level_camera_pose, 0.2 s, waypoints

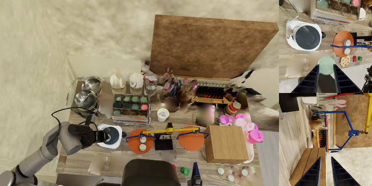R 330 1174 201, 5 0 100, 0 -100 0, 24. L -146 1055 309, 41 86 30, 91 -42 -2, 32. Camera 1301, 2 88 48, 100 -2 0
R582793300505500600500400500024 L463764327541586530591458498032

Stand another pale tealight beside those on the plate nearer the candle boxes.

R582793300505500600500400500025 L475756324543588521590456499021
